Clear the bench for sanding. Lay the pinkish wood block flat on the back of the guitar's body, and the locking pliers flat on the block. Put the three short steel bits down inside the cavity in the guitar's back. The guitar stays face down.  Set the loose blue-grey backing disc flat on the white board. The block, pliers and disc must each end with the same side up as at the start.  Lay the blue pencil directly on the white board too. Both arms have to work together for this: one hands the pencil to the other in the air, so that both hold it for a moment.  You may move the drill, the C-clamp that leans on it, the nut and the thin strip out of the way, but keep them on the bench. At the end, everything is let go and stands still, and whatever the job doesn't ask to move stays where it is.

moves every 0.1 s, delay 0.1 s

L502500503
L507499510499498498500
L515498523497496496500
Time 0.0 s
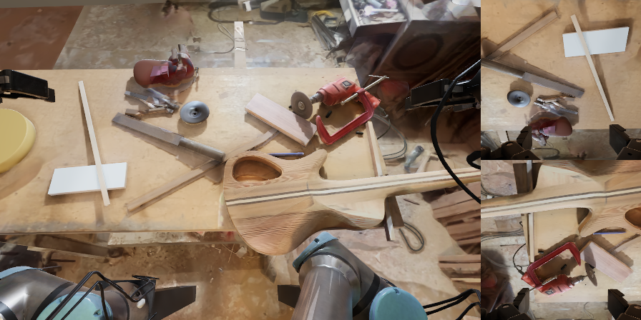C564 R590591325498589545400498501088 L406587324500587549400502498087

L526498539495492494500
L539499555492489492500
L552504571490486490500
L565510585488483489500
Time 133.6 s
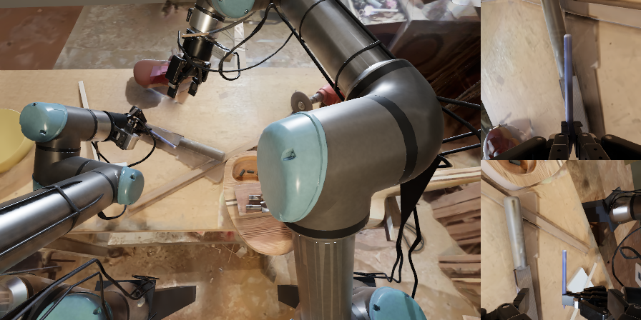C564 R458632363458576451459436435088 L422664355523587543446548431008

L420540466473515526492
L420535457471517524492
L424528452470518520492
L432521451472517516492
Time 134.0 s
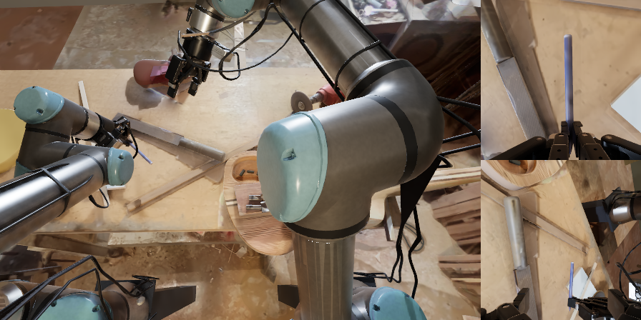C564 R458632363458576451459436435088 L403673346508598520430519432008

L443515455475515512492
L458509464481511508492
L473506476487508505492
L485503485492504503492
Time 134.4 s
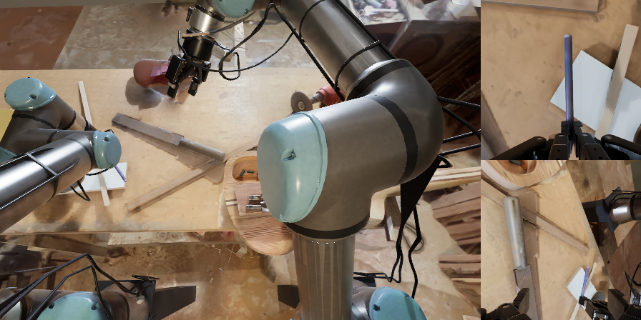C564 R458632363458576451459436435088 L393675338501600503422503437008

L492502492496502501492
L496502496
L498501498
L499501499
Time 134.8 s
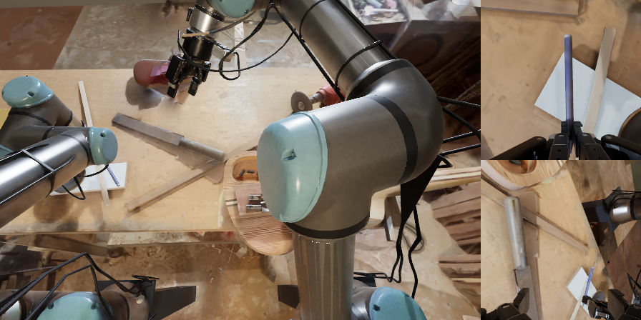C564 R458632363458576451459436435088 L391676336500600500421500438008

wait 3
L501506500
L501512500
L501515500
L500519500
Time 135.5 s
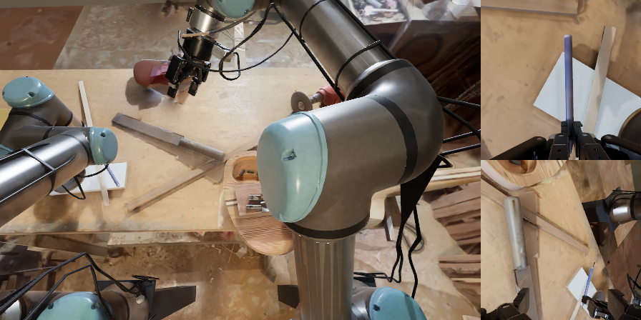C564 R458632363458576451459436435088 L391678336500600500421500438008

L500521500
L500520500
L500516500
L500511499
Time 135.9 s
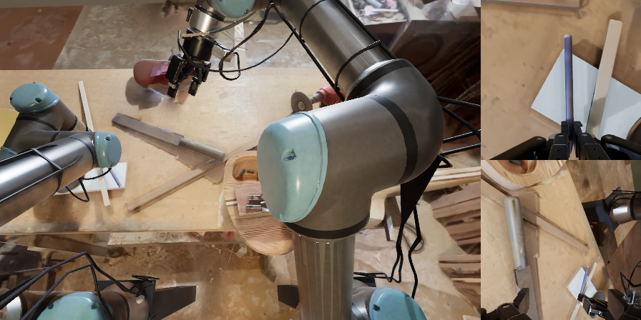C564 R458632363458576451459436435088 L391682336501600500421500438008

L500507499500500501514
L500504499500500501510
L500502499500500501510
L501502499500500500510
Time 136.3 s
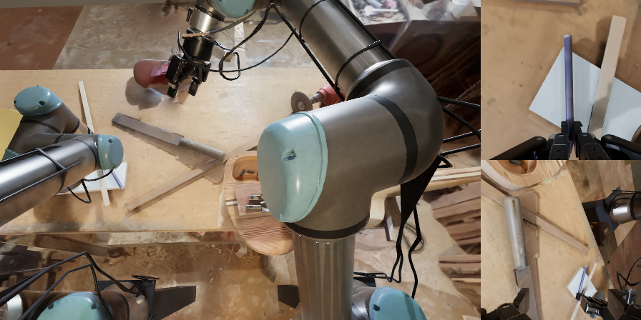C564 R458632363458576451459436435088 L391683336500600500421500438011

L501501499500500500507
hold
hold
hold
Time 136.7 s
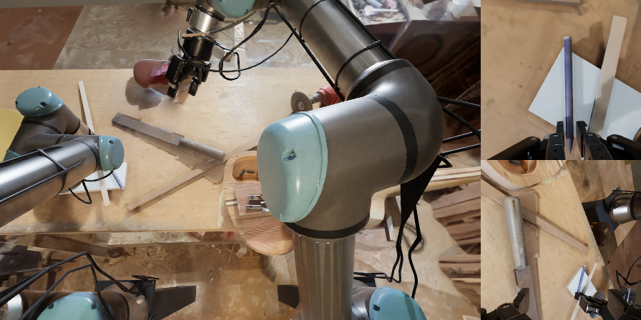C564 R458632363458576451459436435088 L391684336500600500421500438018

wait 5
L499487500
L499475500
L499457501500500500540
L500443501500500500540
L500432501500500500540
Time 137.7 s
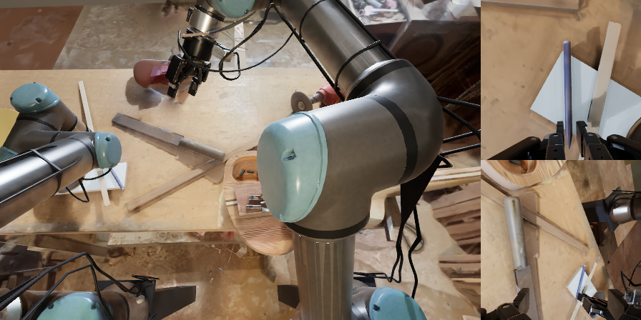C564 R458632363458576451459436435088 L391675336500600499421500438023

L500426501500500500540
L500426501500500500540
L500428500500500500540
L500446500500500500530
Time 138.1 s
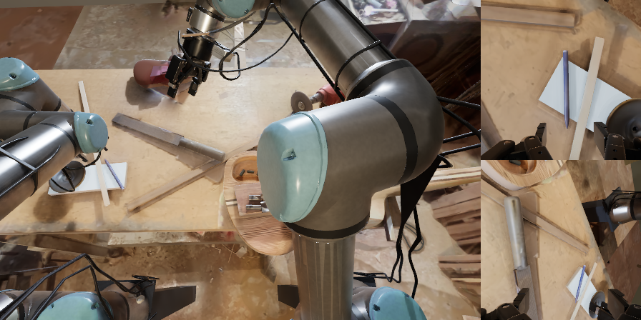C564 R458632363458576451459436435088 L391658336500600499421500438060

L500464500500500500529
L500479500501500500524
L500489500501500500512
L500494501
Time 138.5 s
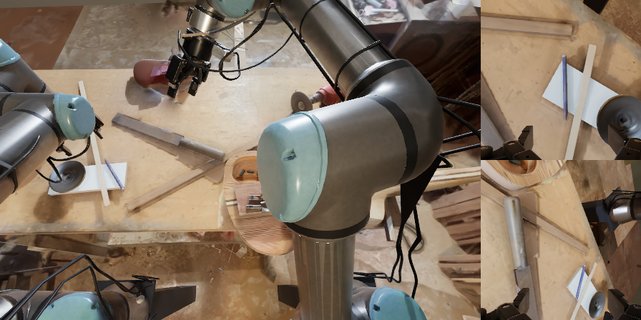C564 R458632363458576451459436435088 L391652336500600499421500438087

L500497501
hold
hold
hold
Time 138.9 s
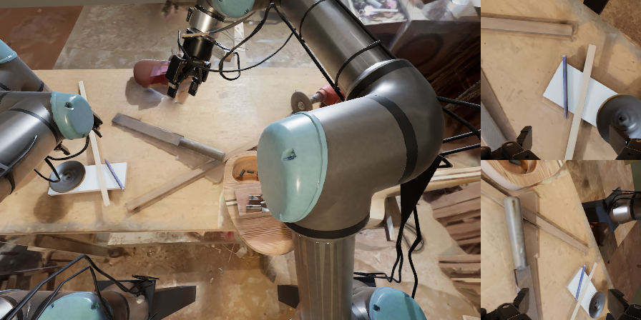C564 R458632363458576451459436435088 L391651336500600500421500438087

hold
hold
hold
hold
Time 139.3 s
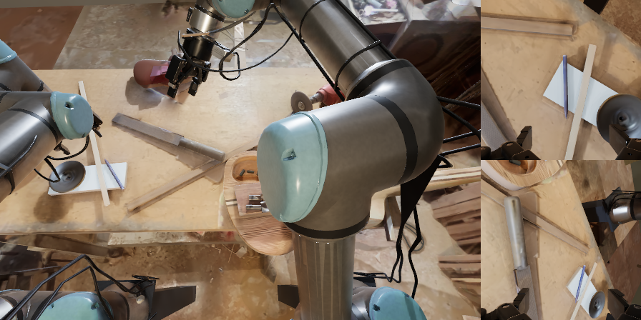C564 R458632363458576451459436435088 L391651336500600500421500438087

hold
hold
hold
hold
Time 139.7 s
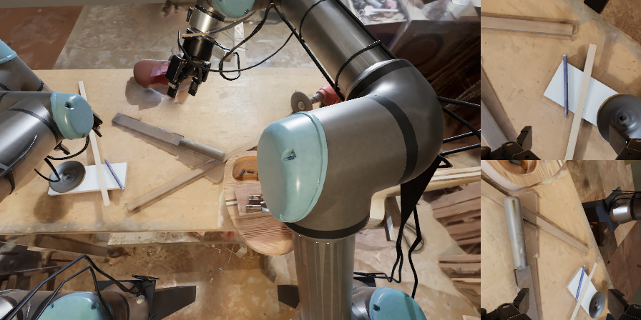C564 R458632363458576451459436435088 L391651336500600500421500438087

hold
hold
hold
hold
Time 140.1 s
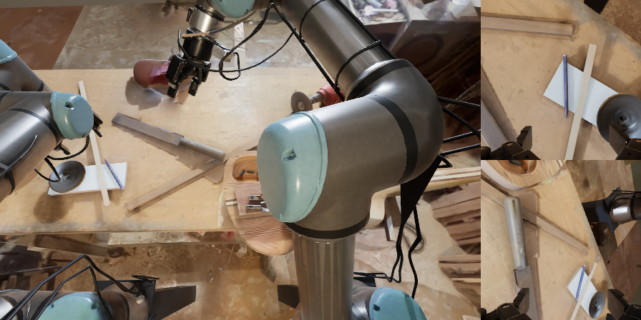C564 R458632363458576451459436435088 L391651336500600500421500438087

done
